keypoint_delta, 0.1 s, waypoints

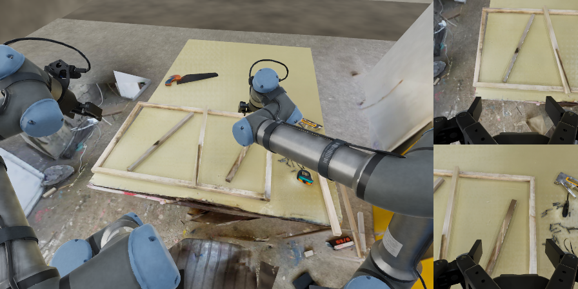R 165 650 794, 6 85 52, 100 -2 -9, 88. L -418 507 603, 6 87 49, 99 0 -12, 87. Camera 935, 0 72 69, 100 0 0

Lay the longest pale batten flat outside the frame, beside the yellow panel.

R336626522498498504499498506
